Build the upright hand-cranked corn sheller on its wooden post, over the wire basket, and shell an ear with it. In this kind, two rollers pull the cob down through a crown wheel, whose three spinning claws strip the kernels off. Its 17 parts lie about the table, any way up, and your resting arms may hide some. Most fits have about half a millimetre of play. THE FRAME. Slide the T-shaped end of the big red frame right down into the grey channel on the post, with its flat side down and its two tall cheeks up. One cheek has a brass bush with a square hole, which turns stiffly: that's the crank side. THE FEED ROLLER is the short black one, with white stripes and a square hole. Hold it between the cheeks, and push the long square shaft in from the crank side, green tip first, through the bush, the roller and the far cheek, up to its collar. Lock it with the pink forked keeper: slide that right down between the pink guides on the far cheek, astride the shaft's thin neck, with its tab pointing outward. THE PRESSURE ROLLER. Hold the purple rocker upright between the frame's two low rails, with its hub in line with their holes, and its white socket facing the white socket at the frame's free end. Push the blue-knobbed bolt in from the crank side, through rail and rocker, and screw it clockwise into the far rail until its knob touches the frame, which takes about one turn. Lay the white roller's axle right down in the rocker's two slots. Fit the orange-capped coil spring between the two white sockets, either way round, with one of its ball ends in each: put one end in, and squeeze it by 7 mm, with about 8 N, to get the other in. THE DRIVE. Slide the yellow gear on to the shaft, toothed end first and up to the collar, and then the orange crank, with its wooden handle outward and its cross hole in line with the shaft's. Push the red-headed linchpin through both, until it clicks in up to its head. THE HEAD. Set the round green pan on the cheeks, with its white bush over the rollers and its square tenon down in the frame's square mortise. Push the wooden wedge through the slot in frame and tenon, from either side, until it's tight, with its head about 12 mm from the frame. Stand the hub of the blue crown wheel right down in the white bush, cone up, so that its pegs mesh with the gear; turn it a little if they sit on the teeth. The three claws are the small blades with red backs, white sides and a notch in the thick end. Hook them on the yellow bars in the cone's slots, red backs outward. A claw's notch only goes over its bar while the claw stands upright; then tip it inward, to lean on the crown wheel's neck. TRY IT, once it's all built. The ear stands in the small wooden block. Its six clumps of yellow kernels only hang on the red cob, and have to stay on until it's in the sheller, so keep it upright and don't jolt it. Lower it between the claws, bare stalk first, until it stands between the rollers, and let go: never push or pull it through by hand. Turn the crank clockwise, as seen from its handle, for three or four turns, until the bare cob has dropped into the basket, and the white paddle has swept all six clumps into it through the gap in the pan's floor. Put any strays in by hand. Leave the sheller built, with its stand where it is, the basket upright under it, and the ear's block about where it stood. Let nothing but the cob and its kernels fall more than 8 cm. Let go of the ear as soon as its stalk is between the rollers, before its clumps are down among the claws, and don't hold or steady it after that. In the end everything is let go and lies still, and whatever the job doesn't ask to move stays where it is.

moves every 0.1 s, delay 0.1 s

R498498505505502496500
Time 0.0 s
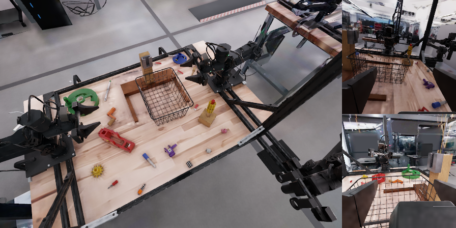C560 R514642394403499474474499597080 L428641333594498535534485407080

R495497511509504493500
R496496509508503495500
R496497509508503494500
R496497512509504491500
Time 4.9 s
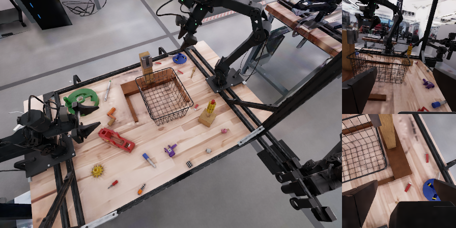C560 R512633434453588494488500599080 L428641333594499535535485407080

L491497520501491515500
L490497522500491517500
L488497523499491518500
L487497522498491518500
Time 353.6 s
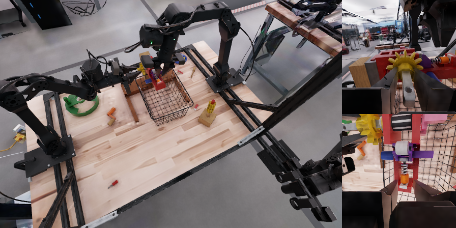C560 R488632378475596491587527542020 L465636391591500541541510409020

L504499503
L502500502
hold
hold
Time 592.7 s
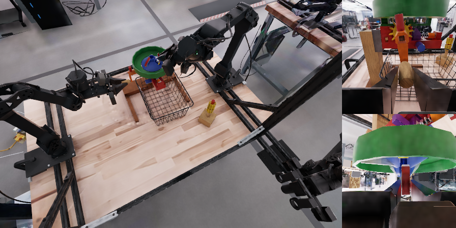C560 R487615388417541537461503408011 L448647381590509542542501409019

hold
hold
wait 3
R500502501500497500490
R500503502499494500490
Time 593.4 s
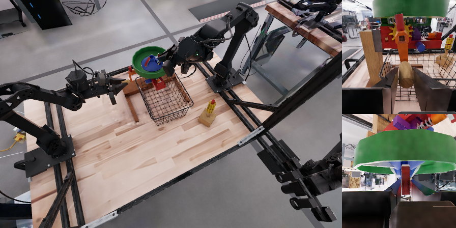C560 R488616389416541536461502408011 L448647381590509542542501409019

R500503502500493501490
R501501501500496501490
R500501500
hold
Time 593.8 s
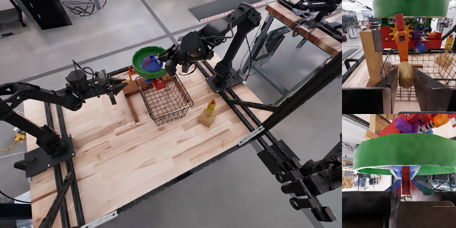C560 R488616389414541530468502405011 L448647381590509542542501409019

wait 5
R501501499
R500504499
R500504500
R500504500
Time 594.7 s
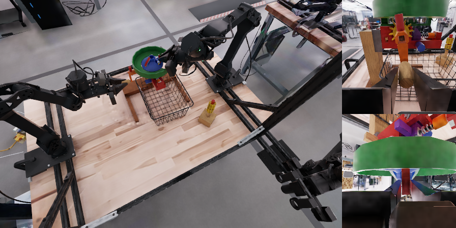C560 R488617389414541530468502405011 L448647381590509542542501409019

R500505501
R500504501
R500505501
R499505500
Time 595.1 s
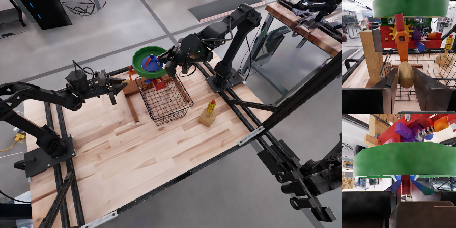C560 R488619390414541530467501405011 L448647381590509542542501409019

R499505500
R500502500
hold
hold
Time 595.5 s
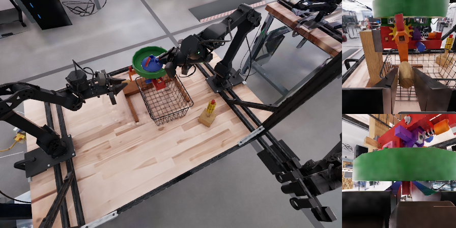C560 R488620390414541530467501405011 L448647381590509542542501409019

hold
R499500500498499493490
R498500501497499487490
R497498501495499484490
R497500500495499484490
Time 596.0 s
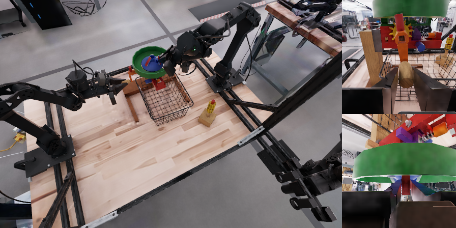C560 R487620390419551528468502405011 L448647381590509542542501409019

R497500500495499485490
R498500500495499485490
R498500500497500491490
R500500500498500497490
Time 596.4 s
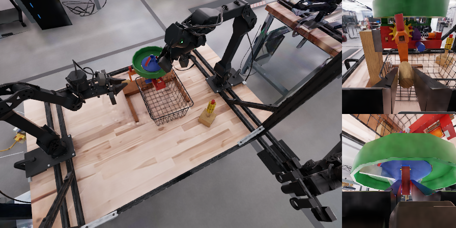C560 R486620390430567525469503405011 L448647381590509542542501409019

hold
hold
hold
hold
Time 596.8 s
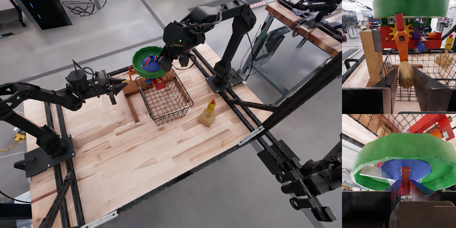C560 R486620390432570523469502405011 L448647381590509542542501409019

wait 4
R500499500501500500514
R500499500500500500510
R500500500500500500507
hold
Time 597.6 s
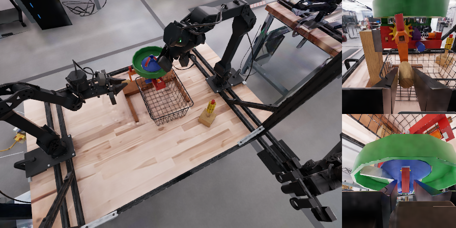C560 R486620390432570524469503405021 L448647381590509542542501409019

hold
hold
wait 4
R504496499500500500514
R508492498500500500514
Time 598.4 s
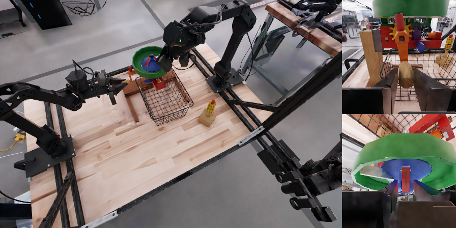C560 R486620390432570524469503405023 L448647381590509542542501409019

R510489497500500500509
R511489497
R510490496
R510490497
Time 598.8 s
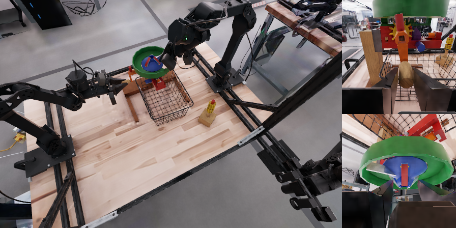C560 R490616389432570523470503405034 L448647381590509542542501409019

R510489497
R510490497
R510490497
R510490497
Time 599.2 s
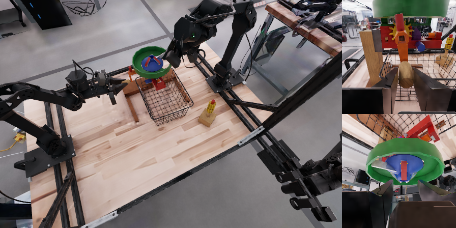C560 R494611387432570524470503405034 L448647381590509542542501409019

R506494498
R502499499
hold
hold
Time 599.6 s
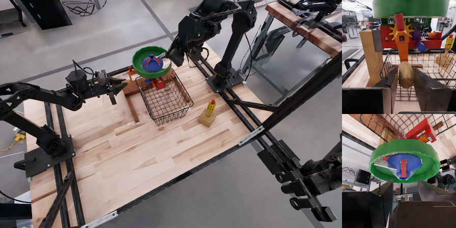C560 R496609386432570524469502405034 L448647381590509542542501409019

hold
R500501500499501500500
R502501499497501500500
R504502498494502501500
R507504496490503502500
R510505495486504502500
R511506495483505502500
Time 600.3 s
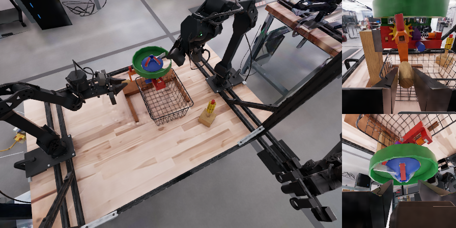C560 R498610386432571519466493406034 L448647381590509542542501409019

R514507494480506502500
R515508492478507501500
R517509492476507501500
R519511491474507500500
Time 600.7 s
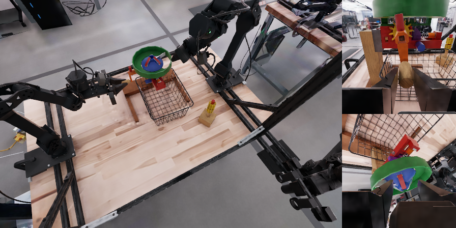C560 R504613383431573506458467415034 L448647381590509542542501409019

R520512490472508499500
R521513489471508497500
R522514489470508496500
R523515489469508495500
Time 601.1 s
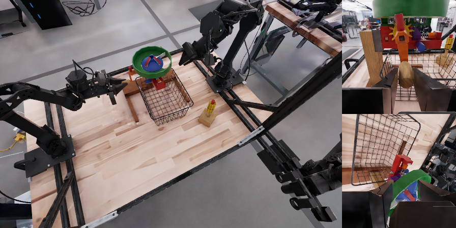C560 R512618380432572487448440439034 L448647381590509542542501409019

R524514488469508493500
R525515488469507491500
R525516488469506490500
R525517487469506488500
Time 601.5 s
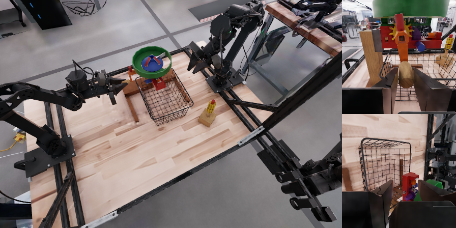C560 R522624375436569464436428474034 L448647381590509542542501409019

R525516488470505487500
R525516488472504486500
R525517489473504484500
R524517489475503483500
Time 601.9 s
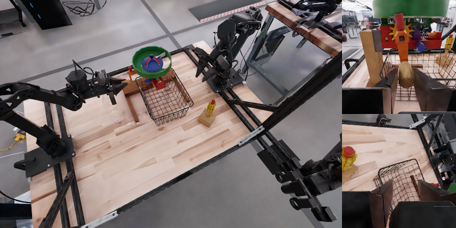C560 R532631371444561443423437508034 L448647381590509542542501409019

R523516489476501483500
R522515489478501484500
R520515491480500484500
R519514492482500484500
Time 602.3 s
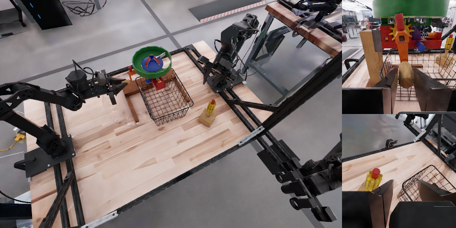C560 R541637367455552427411463527034 L448647381590509542542501409019

R517512493484499485500
R516511493487498486500
R513511494489499487500
R512508495491499489500
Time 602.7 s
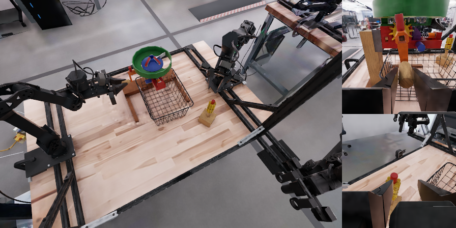C560 R548641364465543417406487533034 L448647381590509542542501409019

R509507496493499491500
R506505498495499494500
R505503498497499497500
hold
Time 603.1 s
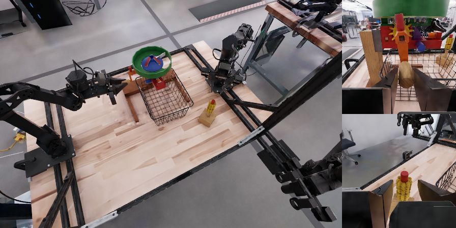C560 R551643363470539413405499532034 L448647381590509542542501409019

hold
hold
hold
hold
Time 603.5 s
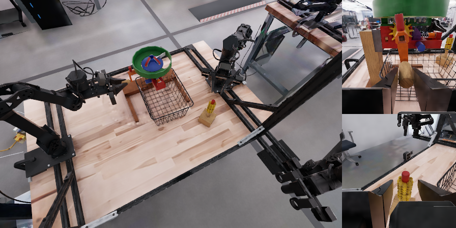C560 R551644363470538412405500532034 L448647381590509542542501409019

hold
R498501497
R494502488
R490505479
R489509474499500499500
R490510477
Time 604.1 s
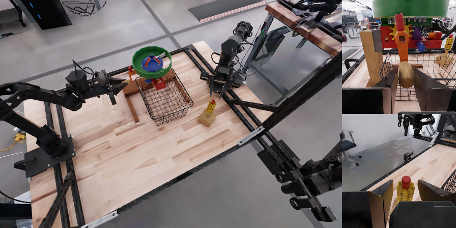C560 R550645358471538412405500532034 L448647381590509542542501409019

R495508484
R498503493
hold
hold
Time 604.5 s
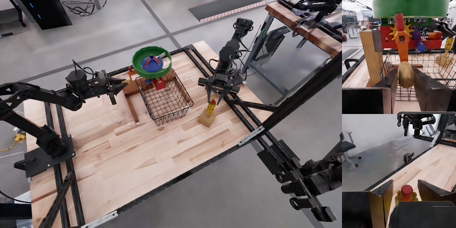C560 R547647352471538412405501532034 L448647381590509542542501409019

hold
hold
R500501500501501500466
R500501500501501500466
R501500500500500500479
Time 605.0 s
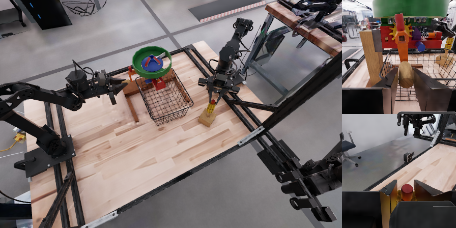C560 R547648352471538412405501532019 L448647381590509542542501409019

R500500500500500500486
R500501500500500500485
R500500500500500500485
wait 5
R500494500
R500488500
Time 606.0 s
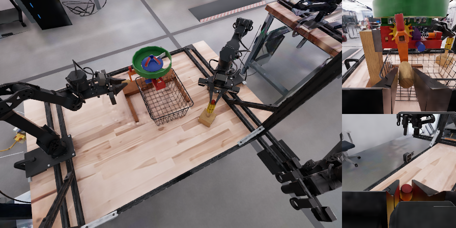C560 R547648352470538412405501533016 L448647381590509542542501409019

R500485500
R500483500
R500484500
R500484500
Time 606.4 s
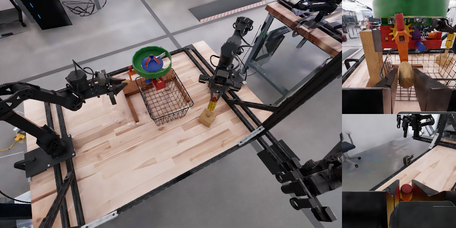C560 R547642352470538412405501533016 L448647381590509542542501409019

R500490500
R500488500
R500487500
R501484500
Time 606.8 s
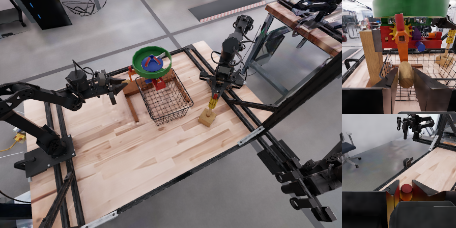C560 R547637352471538412405501532016 L448647381590509542542501409019

R500484500
R500485501
R500484501
R500489500
